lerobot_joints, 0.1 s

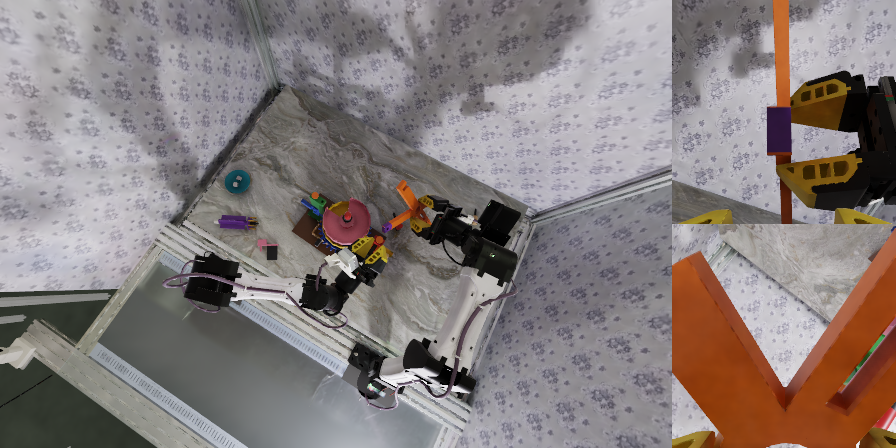R joints 3 113 120 -67 -53 82, 439 -138 296, 25 82 -51, -80 -13 -59, 47. L joints -71 108 65 66 -58 -12, 298 -86 306, 97 -16 21, -24 -82 51, 32. Camera 168 -44 942, 20 11 -97, 50 -87 0
{"right_j1.pos": 3.5, "right_j2.pos": 113.0, "right_j3.pos": 120.4, "right_j4.pos": -66.6, "right_j5.pos": -53.5, "right_j6.pos": 82.3, "right_grip.pos": 50, "left_j1.pos": -70.9, "left_j2.pos": 107.7, "left_j3.pos": 64.6, "left_j4.pos": 65.9, "left_j5.pos": -58.1, "left_j6.pos": -11.6, "left_grip.pos": 35}

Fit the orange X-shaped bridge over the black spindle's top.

{"right_j1.pos": 3.5, "right_j2.pos": 113.0, "right_j3.pos": 120.4, "right_j4.pos": -66.6, "right_j5.pos": -53.5, "right_j6.pos": 82.3, "right_grip.pos": 3, "left_j1.pos": -68.8, "left_j2.pos": 108.7, "left_j3.pos": 67.4, "left_j4.pos": 62.7, "left_j5.pos": -55.9, "left_j6.pos": -13.3, "left_grip.pos": 34}
